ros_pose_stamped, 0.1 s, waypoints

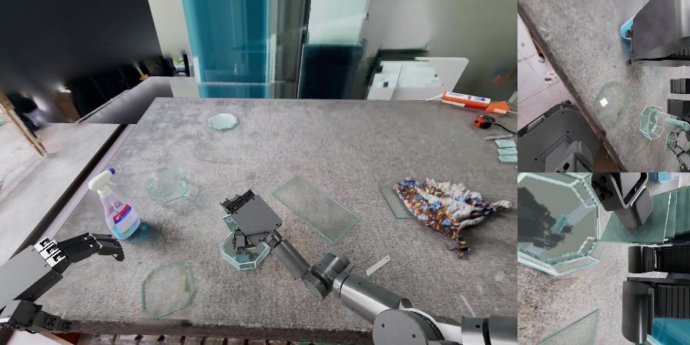R 499 67 108, 36 30 -88, -89 -17 -42, 0, tips -62 -90 110, -63 -102 126, -32 -96 100, -6 -90 64. L 270 374 195, -7 -35 -94, 99 -16 -1, 123, tips -61 49 146, -92 187 127, -70 213 122, -11 105 32. Base. Camera 58 1 737, 72 0 -69, 0 -100 -1
right_pose: {position: {x: 0.4991, y: 0.0673, z: 0.1081}, orientation: {x: -0.764, y: 0.598, z: -0.051, w: 0.237}}
right_gripper: {position: 0.0000}
right_thumb: {thumb_x: -0.0621, thumb_y: -0.0898, thumb_z: 0.1098}
right_index: {index_x: -0.0627, index_y: -0.1017, index_z: 0.1259}
right_middle: {middle_x: -0.0318, middle_y: -0.0959, middle_z: 0.0995}
right_ring: {ring_x: -0.0056, ring_y: -0.0903, ring_z: 0.0644}
left_pose: {position: {x: 0.2696, y: 0.3738, z: 0.1954}, orientation: {x: 0.747, y: 0.640, z: -0.141, w: 0.112}}
left_gripper: {position: 0.1233}
left_thumb: {thumb_x: -0.0614, thumb_y: 0.0490, thumb_z: 0.1462}
left_index: {index_x: -0.0918, index_y: 0.1871, index_z: 0.1274}
left_middle: {middle_x: -0.0700, middle_y: 0.2132, middle_z: 0.1221}
left_ring: {ring_x: -0.0112, ring_y: 0.1048, ring_z: 0.0319}
base: {forward: 0.0000, left: 0.0000, turn_left: 0.000}

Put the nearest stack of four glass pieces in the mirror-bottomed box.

right_pose: {position: {x: 0.5051, y: 0.0612, z: 0.1041}, orientation: {x: -0.763, y: 0.601, z: -0.058, w: 0.233}}
right_thumb: {thumb_x: -0.0621, thumb_y: -0.0893, thumb_z: 0.1107}
right_index: {index_x: -0.0631, index_y: -0.1025, index_z: 0.1266}
right_middle: {middle_x: -0.0318, middle_y: -0.0957, middle_z: 0.0992}
right_ring: {ring_x: -0.0057, ring_y: -0.0901, ring_z: 0.0638}
left_pose: {position: {x: 0.2695, y: 0.3733, z: 0.1956}, orientation: {x: 0.748, y: 0.638, z: -0.142, w: 0.114}}
left_gripper: {position: 0.1238}
left_thumb: {thumb_x: -0.0611, thumb_y: 0.0503, thumb_z: 0.1458}
left_index: {index_x: -0.0920, index_y: 0.1875, index_z: 0.1273}
left_middle: {middle_x: -0.0706, middle_y: 0.2141, middle_z: 0.1216}
left_ring: {ring_x: -0.0111, ring_y: 0.1048, ring_z: 0.0323}
base: {forward: -0.0001, left: -0.0002, turn_left: 0.001}
